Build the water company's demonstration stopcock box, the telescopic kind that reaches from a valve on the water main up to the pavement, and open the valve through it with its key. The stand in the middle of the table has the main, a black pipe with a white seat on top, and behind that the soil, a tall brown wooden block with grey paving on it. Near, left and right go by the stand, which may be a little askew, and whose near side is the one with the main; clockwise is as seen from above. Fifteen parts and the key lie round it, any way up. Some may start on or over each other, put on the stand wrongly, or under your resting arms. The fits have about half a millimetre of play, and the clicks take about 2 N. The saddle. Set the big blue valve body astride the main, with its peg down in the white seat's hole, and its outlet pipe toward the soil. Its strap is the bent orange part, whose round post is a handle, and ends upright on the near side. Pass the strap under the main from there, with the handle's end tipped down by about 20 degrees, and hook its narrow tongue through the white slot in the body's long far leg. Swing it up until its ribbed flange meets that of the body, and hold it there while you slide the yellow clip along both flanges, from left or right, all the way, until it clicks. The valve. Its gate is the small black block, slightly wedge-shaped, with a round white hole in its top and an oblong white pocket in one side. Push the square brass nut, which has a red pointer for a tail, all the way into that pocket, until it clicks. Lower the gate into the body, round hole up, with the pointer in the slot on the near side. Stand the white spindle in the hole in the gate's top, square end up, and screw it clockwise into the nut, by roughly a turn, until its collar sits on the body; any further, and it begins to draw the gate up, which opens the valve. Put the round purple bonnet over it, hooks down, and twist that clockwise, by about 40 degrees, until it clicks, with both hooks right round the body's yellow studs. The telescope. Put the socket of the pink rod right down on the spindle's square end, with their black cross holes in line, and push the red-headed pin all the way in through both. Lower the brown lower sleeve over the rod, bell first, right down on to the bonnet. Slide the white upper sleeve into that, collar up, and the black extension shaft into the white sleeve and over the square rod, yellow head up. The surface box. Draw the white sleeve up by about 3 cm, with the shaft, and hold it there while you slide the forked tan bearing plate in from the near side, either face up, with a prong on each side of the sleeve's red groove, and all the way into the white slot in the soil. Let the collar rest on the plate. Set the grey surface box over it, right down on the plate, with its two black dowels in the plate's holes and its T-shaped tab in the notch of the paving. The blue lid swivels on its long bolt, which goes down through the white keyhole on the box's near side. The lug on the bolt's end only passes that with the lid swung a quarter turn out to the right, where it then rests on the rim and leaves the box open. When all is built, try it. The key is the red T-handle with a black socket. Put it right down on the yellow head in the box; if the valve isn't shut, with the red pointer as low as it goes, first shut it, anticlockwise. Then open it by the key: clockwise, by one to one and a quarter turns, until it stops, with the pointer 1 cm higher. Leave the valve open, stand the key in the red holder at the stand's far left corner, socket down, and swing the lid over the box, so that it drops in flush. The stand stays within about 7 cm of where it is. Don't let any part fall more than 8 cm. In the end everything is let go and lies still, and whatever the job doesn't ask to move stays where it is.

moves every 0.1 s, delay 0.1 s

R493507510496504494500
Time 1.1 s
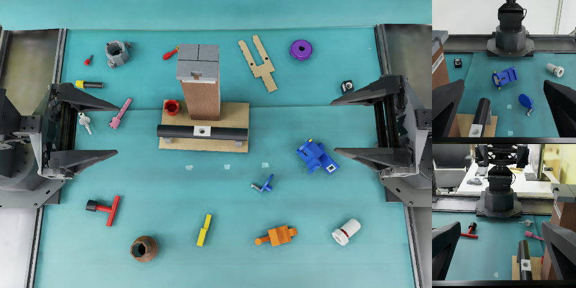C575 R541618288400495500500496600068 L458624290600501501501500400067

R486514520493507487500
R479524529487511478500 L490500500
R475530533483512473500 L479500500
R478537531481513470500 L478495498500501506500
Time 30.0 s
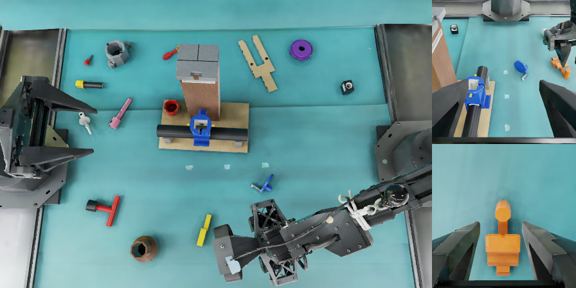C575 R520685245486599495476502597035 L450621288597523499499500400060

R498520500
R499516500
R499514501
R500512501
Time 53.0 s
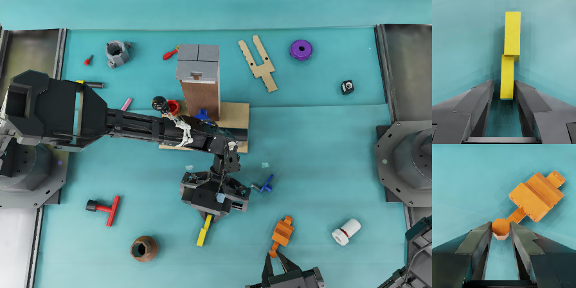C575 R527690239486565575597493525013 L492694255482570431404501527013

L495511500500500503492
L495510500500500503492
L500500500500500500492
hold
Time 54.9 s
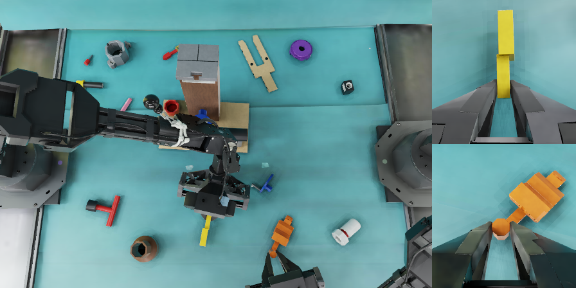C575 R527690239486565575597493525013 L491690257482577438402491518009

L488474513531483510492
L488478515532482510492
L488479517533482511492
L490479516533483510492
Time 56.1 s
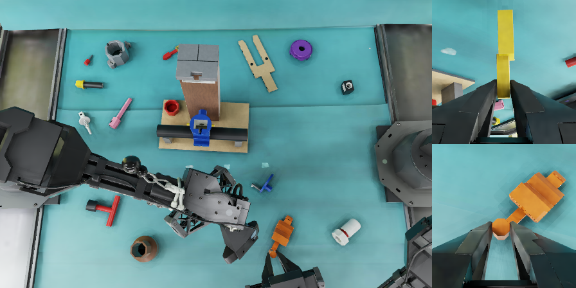C575 R527690239486565575597493525013 L478678271449582527435483426009

L494500511522488508492
L497500507513493505492
L499498505506497502492
L501497503
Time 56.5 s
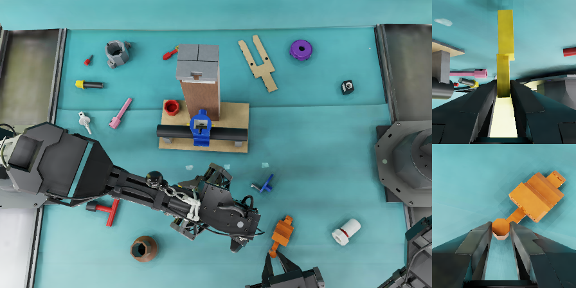C575 R527690239486565575597493525013 L475679273437569537446495416009

L502496502
L501497502
L501497502
L501498502
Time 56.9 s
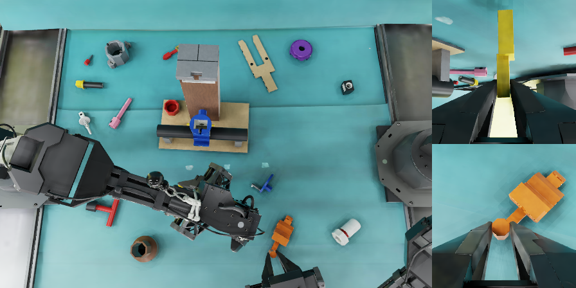C575 R527690239486565575597493525013 L476679273437568537446496416009

L501498502
L501498500
L501498501
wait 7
L499502500
L498504501
L498505501
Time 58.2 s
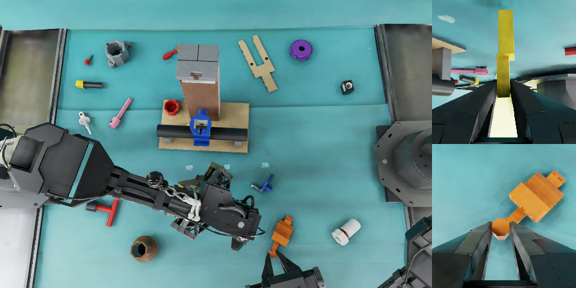C575 R527690239486565575597493525013 L476679274437568537446497416009

L498506501
L498506501
L498507502
L499505501
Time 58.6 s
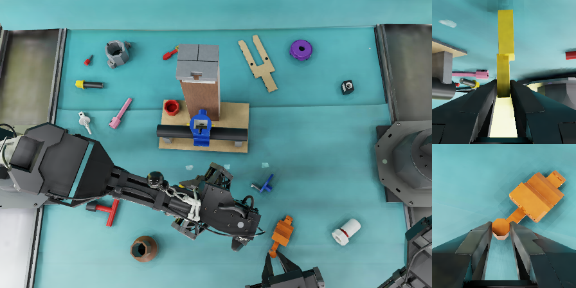C575 R527690239486565575597493525013 L476680274438569537446498416009

L499504500
L499504501
L499503501
L499504501
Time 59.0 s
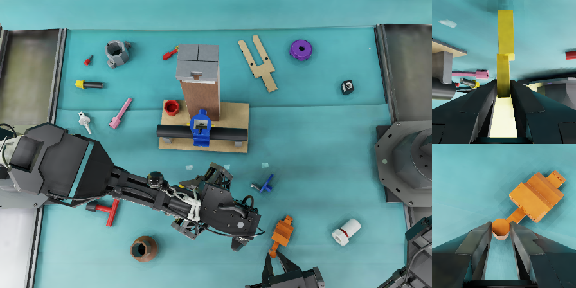C575 R527690239486565575597493525013 L476680274438569537446497416009

L500504501
L500504501
L500503500
L500503501
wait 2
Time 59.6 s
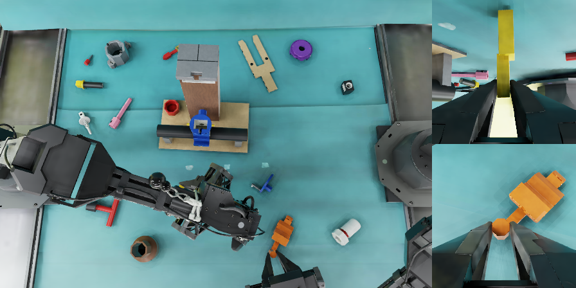C575 R527690239486565575597493525013 L476681274438568538446497416009

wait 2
L500500500500501499518
L500500500500500499518
L500500500500500499513
hold
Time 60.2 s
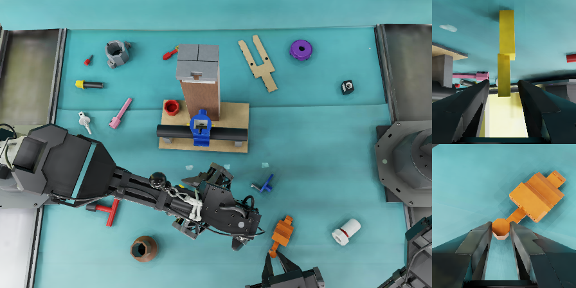C575 R527690239486565575597493525013 L476681274438569538446497416025

hold
hold
hold
L507489495
L516480489
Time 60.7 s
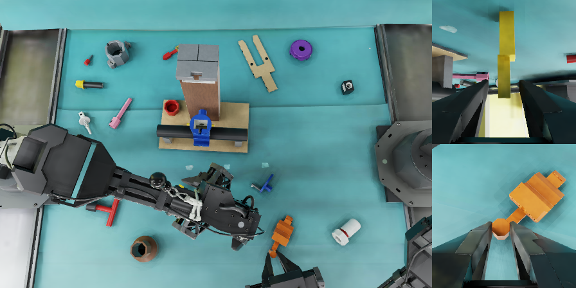C575 R527690239486565575597493525013 L476681274438569538446497416025

L517476490498501487500
L511480493496502476500
L505483497493501464500
L501483500491500459500
